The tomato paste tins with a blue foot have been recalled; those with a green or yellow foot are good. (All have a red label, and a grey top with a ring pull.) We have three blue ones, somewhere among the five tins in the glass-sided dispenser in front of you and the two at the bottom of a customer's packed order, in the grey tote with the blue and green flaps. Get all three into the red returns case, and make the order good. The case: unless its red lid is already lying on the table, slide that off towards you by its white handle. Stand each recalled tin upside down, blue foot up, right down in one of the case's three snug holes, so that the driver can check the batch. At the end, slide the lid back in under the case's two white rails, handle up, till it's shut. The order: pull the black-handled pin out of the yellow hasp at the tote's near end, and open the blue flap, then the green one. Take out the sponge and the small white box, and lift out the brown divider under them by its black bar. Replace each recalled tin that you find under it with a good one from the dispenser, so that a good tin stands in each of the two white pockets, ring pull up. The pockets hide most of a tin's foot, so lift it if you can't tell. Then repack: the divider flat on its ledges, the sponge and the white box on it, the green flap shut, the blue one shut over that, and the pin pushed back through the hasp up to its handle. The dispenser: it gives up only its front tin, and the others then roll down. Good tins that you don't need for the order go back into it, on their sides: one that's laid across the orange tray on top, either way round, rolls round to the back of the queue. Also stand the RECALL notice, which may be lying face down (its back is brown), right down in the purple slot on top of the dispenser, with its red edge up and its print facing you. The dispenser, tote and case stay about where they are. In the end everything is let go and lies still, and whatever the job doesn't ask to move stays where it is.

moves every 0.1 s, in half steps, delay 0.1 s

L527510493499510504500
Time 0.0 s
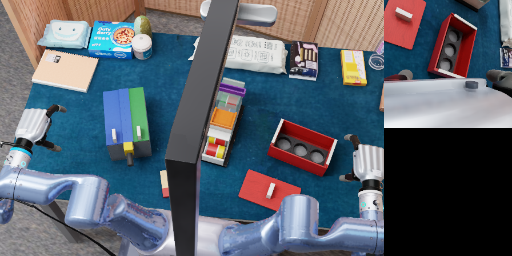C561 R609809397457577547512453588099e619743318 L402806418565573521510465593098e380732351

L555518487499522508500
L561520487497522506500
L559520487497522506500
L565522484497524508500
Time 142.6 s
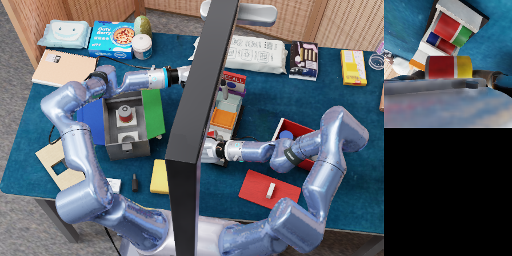C561 R511832423520572567408537488059e588740381 L513797436546545424589477540062e424741405

R488490501517470474490 L470530502512510535500
R490490499515470476490 L468530504512508535500
R490490501515470474490 L470528502514510533500
R488488503517470474490 L469530498512512535500
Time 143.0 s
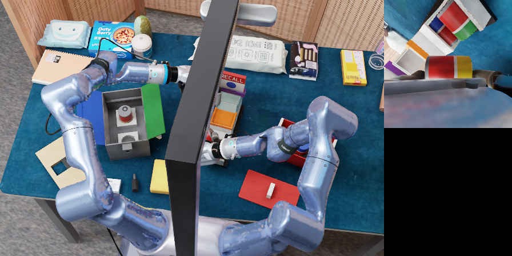C561 R508830422516561577420554474059e579731384 L506803436528561426595495532062e428732404

R488490501515470476490 L470528500512510535500
R490490503515470474490 L470528500514510535500
R490488503515472476490 L471528497512510531500
R492492501510482485490 L484518498506506519500
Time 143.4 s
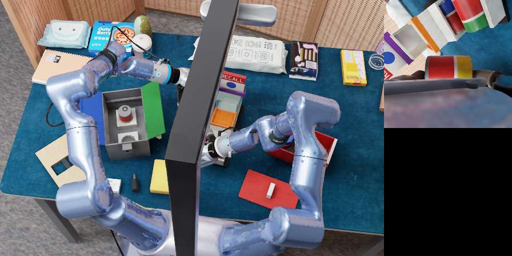C561 R505828422508551586437570465059e566722384 L500809436506572431596516525062e433725403

R496494502510482485490 L492506501503502508500
R492492503511476478490 L498500500
R488488501515472474490
R486488500515470474490
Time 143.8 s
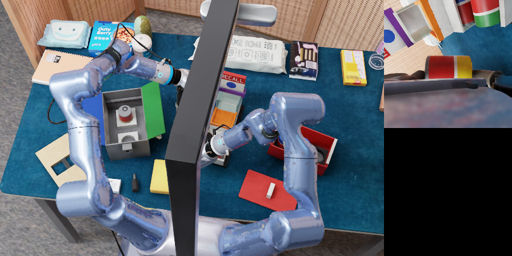C561 R503826422501543590453580462059e556717382 L499810436501574432595521524062e435723403

R490490501513472476490
R492490503513474478490
R494494503510482485490
R494494503508482485490
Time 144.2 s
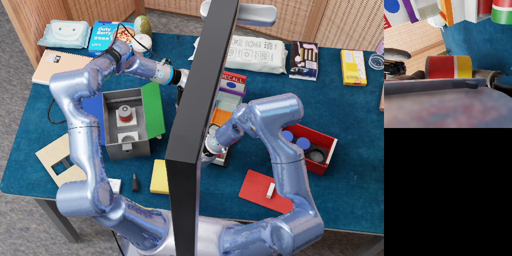C561 R501823422490535593473589463059e544712377 L499810436501574432595521524062e435723402

R494494503510480481490
R492494501510482483490
R496496502505490491490
R502498504
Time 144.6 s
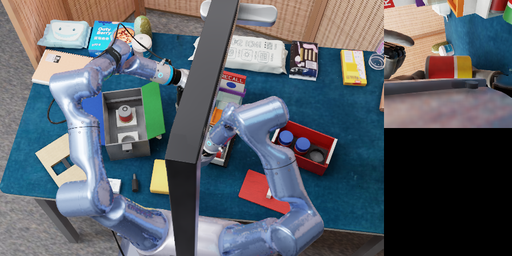C561 R499822422482532593487593466059e536710374 L499810436501574432595521524062e435723402

R504500503
R504502501
R504502503
R502500504
R502500504
R502500504
R502500504
R502500504
R502500502
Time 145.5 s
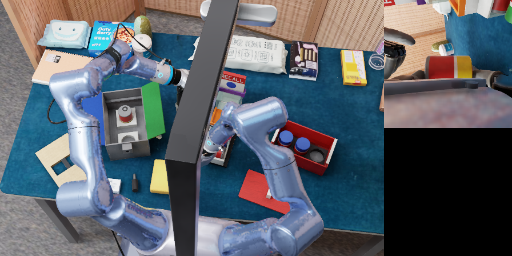C561 R499822422481531593488593466059e536710373 L499810436501574432595521524062e435723402

R502502502
hold
L498514486
L499526476
L500526470
L502516480
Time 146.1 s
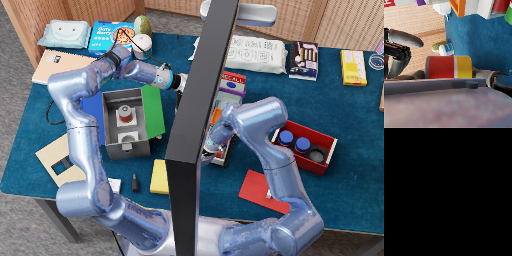C561 R499822422481532593488593466059e536710373 L498813433500574433595521523063e434723402

L502512486
L503510488
L503510488
L503510490
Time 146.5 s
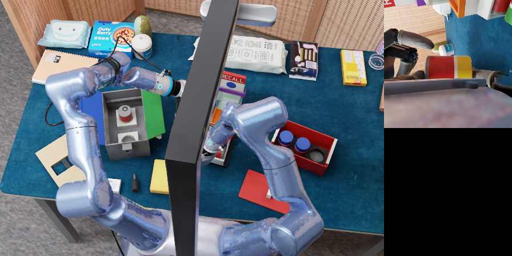C561 R499822422482531593488593466059e536710373 L498816430500574433595521523063e433723402

L503508490
L503508490
L503508490
L501506494498498498460
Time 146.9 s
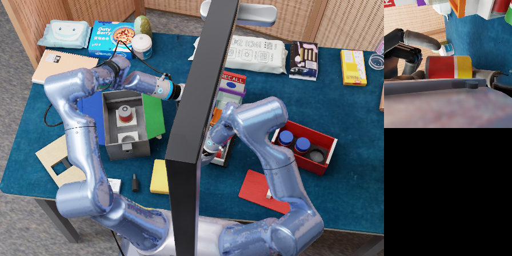C561 R499822422481531593488593466059e536710373 L498818428500574433595521523063e432724402

L501502496498500498460
L504500500498500500476
L502500500498500500480
L502500498500500498480
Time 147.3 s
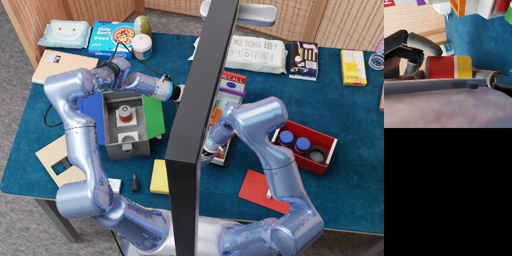C561 R499822422481531593488593466059e536710374 L498819428500574432595521523046e432724402

L502500498500500498480
hold
hold
hold
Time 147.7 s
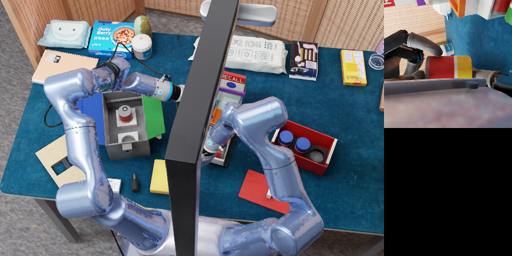C561 R499822422481531593488593466059e536710374 L498819428500574432595521524046e432724403

hold
R500498500500500500524
R500498500500500500524
R500500500500502500518
R498500498500500500505
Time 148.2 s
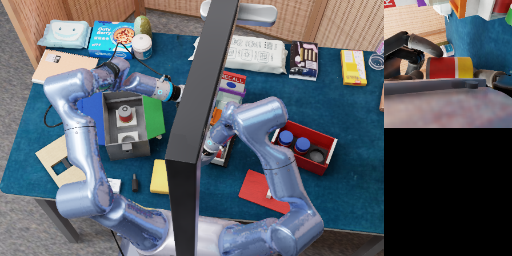C561 R500822423482531593488593466070e536710373 L498819428500574432595521523046e432725403

R498500498
R496500497
R496500497
R502490469
R509482440498500502500
R503486455
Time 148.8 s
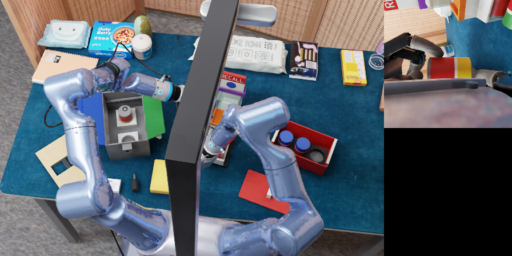C561 R501821419482532593488593466071e537709372 L498819428501573432595521523046e431724402

R499490478499504504507 L475484507506496499490
R500492482497506506507 L449468514512490499490
R503494475495508509505 L438462518512486499490
R502496486497506506500 L460478505506492499490
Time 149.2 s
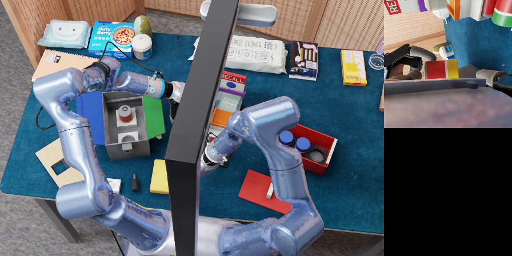C561 R502819413484533593484592465074e541705371 L492815430504577437594519528046e426720399

R501500494495510509500 L458484505508492499490
R501502496492514513500 L445480511512488499490
R503502496490516515500 L433480514512486499490
R502502498488518516500 L433490508512488499490
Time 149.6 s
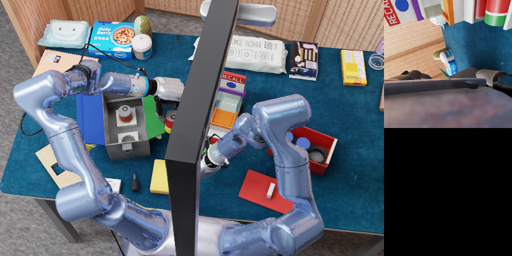C561 R503819412490536593474589462074e547706373 L482810432508582443592516536046e418716394

R502504500488518516500 L430496507512488497490
R502502500490516515500 L434498506512488497490
R502502500490518515500 L436506506512488497490
R502504500488518518500 L434514504510488497490
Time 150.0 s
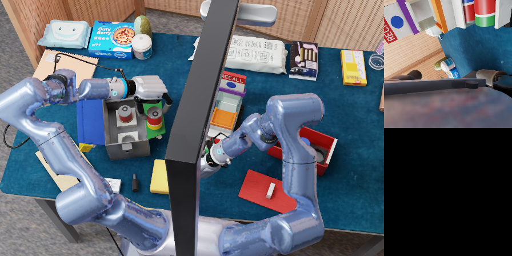C561 R504820412498543590460583460074e555708376 L468810434514587452589510544046e408715388

R502504500490518517500 L432520504510488497490
R502502500490518515500 L434526504510490497490
R502502500488518516500 L436532504510490497490
R502502500490516517500 L436536504510490499490
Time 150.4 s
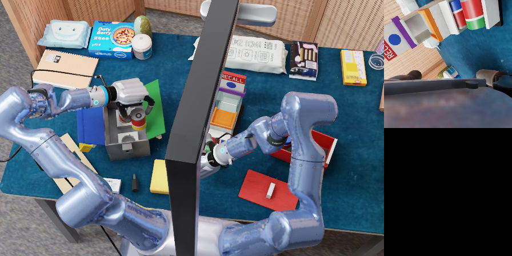C561 R505821412504550587446574460074e564712378 L455814435518590460586505550046e401720384

R502502502488520520500e554530510 L448546504508490499490
R504506500484524520500 L458558503506492497490
R502504500490516515500 L472544503
R502506498492516515500 L482548504
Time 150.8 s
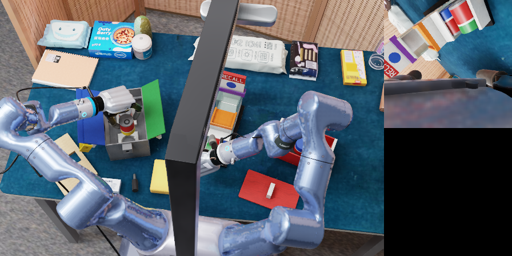C561 R507822412510557581432564463075e573718380 L446824435522591465583501555046e395729383

R502506498488520518500 L492562503
R504508498488518516500 L496556500
R502506500492518515500 L495552505
R504508500490522519500 L495564505
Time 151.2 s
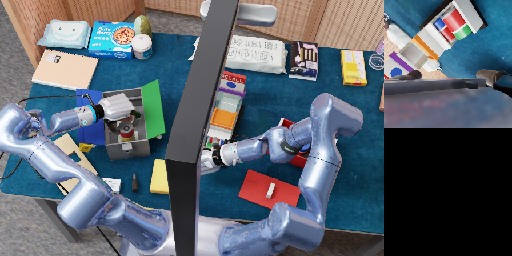C561 R508824412513563576422554468075e581724380 L445835435522591465583501555046e394738385

R506510497490520515500 L496556500
R508512497490520517500 L494524503
R508514497487526522500 L494504503
R514520498485530524500 L496500500
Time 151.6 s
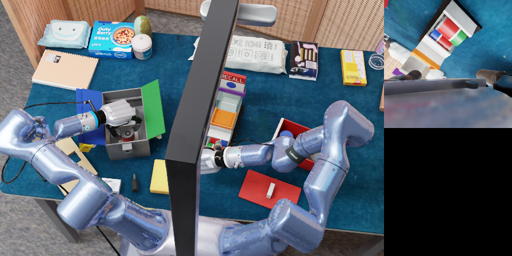C561 R510826412516570570412542477075e589733379 L445843435522591466583501556046e394746386

R512518499487532524500 L496500500
R512520501489532524500
R512520499485532526500
R514518500487530524500
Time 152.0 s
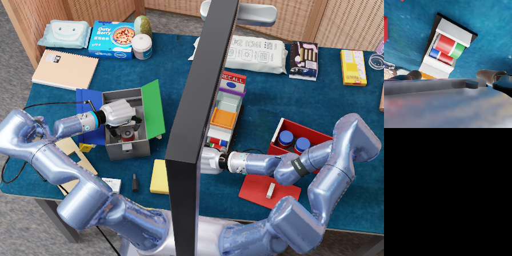C561 R512830412518579559404526494075e597745376 L445843435522591466583501556046e394746386

R516520502489530522500
R514518500491528521500
R512516501492524519500
R508512503494520515500
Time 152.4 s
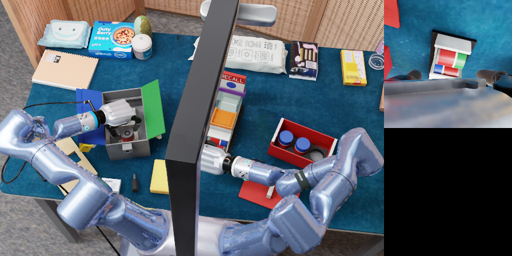C561 R515834411516586549401511512075e601755372 L444843435522591466583501556046e394746386

R504506501497510508500
R504506501497510506500
R506508501495514509500
R508510501494516513500
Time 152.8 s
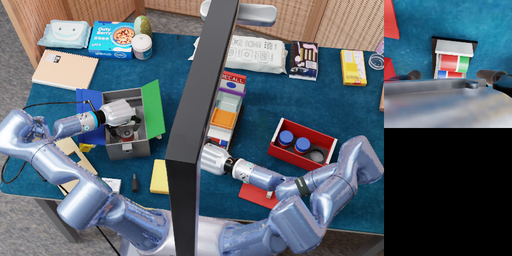C561 R517836411514589544402505522075e602761369 L444843435522591466583501556046e394746386

R508510501496514513500
R504504501499508506500
hold
hold
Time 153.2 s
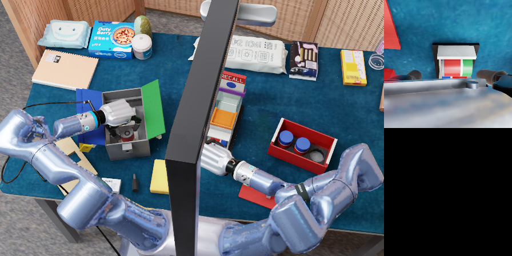C561 R518838411512591540404500529075e603765367 L444843435522591466583501556046e394746386

hold
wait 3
L500508500506500503490
L500516500511500507490
L505514495
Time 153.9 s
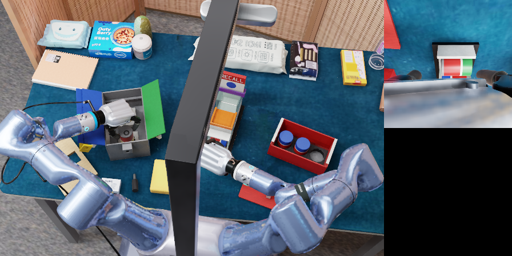C561 R518838411512591541404500529075e603765367 L443844436519593470583501555046e394746386

L507510495
L504512500
L502514500
L502514500
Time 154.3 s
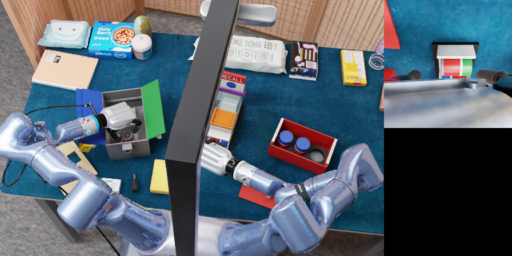C561 R518838411512591541404500529075e603765367 L444846435519594470583501556046e393749385

L502514500
L500512500
L500506498
hold
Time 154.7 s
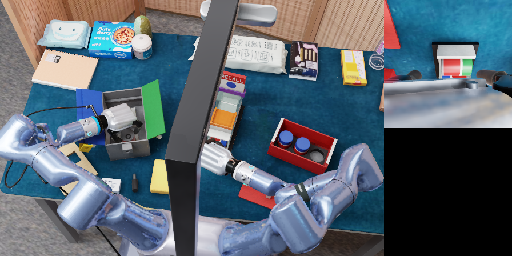C561 R518838411512591541404500529075e603765367 L444848435519594470583501556046e394751385

hold
hold
L500500500500500500518
L500500500500500500518
L500500500500500500513
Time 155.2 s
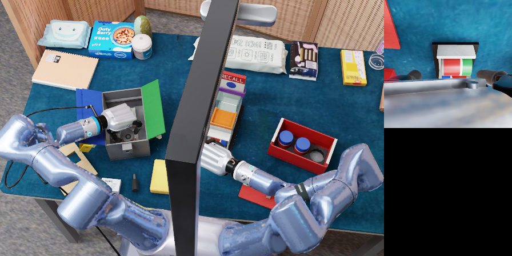C561 R518838411512591541404500529075e603765367 L444848435519594470583500556048e394751385

hold
hold
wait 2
L500488500
L500474500
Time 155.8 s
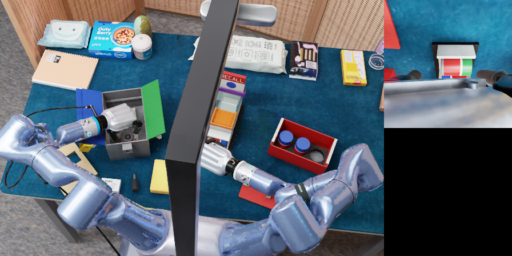C561 R518838411512591541404500529075e603765367 L444848435519594471583501556051e393750385

L502458500
L506450499
L506438499
L506430497
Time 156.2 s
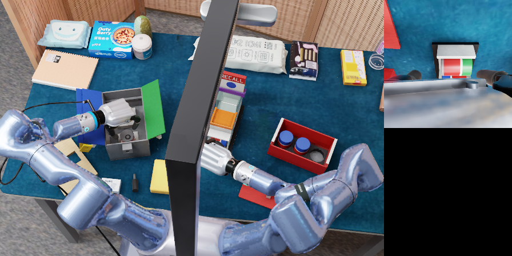C561 R518838411512591541404500529075e603765367 L443840436519594471583501556052e393743384

L506456499
L508488497
L506502497
hold
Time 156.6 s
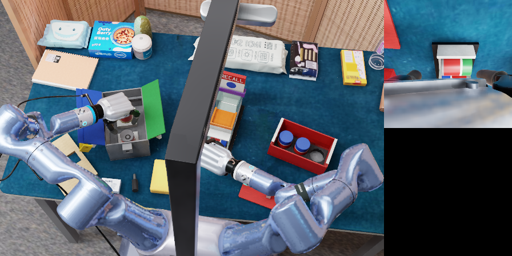C561 R518838411512591541404500529075e603765367 L444832435519594471583500556052e393736383

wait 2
R499508528
R499514555
R499522559
R498530547
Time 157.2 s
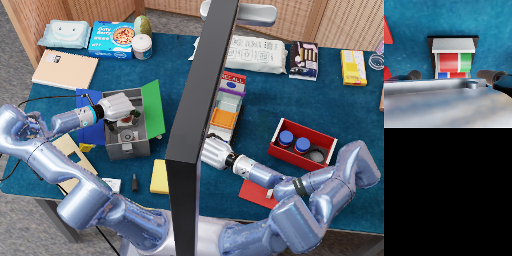C561 R518840418512591540405499530075e601765369 L444833435519594471583501556052e393736383

R499542526
R500546514
R500542502
R502532500
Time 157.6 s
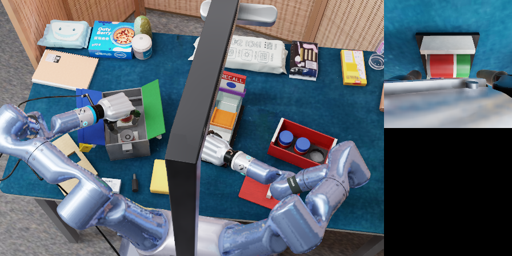C561 R517848423512591541404499529075e598770371 L444833435519594471583501556052e393736383

R502518498500500500460
R502508498498500500460
R504502500498500500473
R502502500500500498476
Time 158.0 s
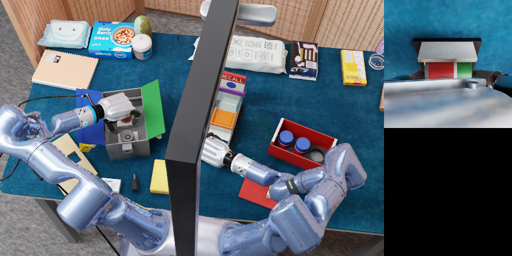C561 R517851423511591541404499529059e596772371 L444833435519594471583501556052e393736383

R502502500500500498476
R502502500498500500476
R502480500
R502456500
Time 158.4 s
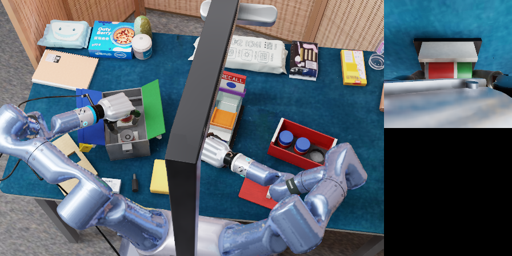C561 R517850423512591540404500529059e597771371 L444833435519594471583501556052e393736383

R498434500
R500428502
R502454504
R502486502
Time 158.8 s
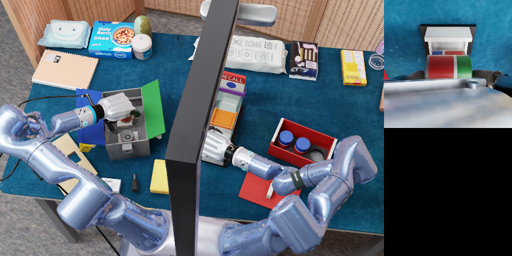C561 R517838423512591540404499529059e600763371 L444833435519594471583501556052e393736383

hold
hold
hold
R505472507494500503490 L506486487510510501527
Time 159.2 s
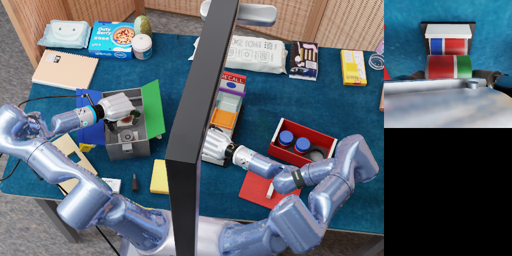C561 R517837423512591540404500529059e600760371 L444833435519594471583501556052e393735383

R508442515489500505490 L515474474521518504527
R507440521495500505490 L517472474518516502516
R509450527490500503490 L521470471518518502505
R512450533483500506490 L522466467525524503500
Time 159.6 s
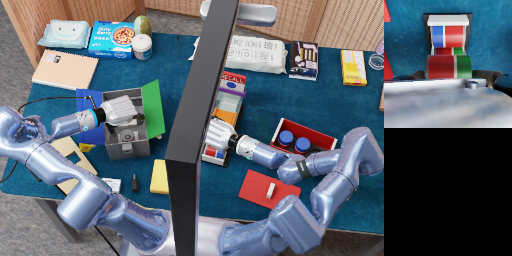C561 R519829425508594533404498529059e601751372 L447828432514597480589496546075e392733381

R517450556486498504490 L530466464527528503500
R517466560486496502490 L532472466529528503500
R520486568488496499490 L537478471527528503500
R519500572488496499490 L539484473525526503500
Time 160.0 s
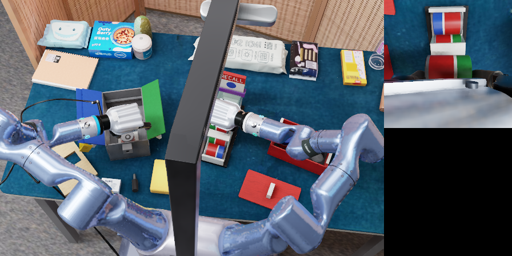C561 R522821435503598518405497531059e597739374 L453823425509600498596492526076e390732378

R512504545494496497490 L524490485516516502500
R506516530498496496490 L530498484516518502500
R503534528492498501490 L540502483525524503500
R507526521 L556508481525530503500
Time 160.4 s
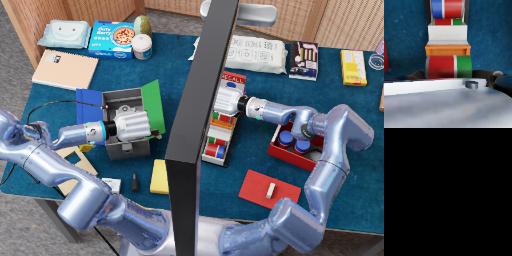C561 R524823445503599511405499530059e590738380 L459821422507599512599492510076e390733379

R501506506 L557512485525530505500
L551512490525528505500
L541512493521522504500
L534510496516518502500
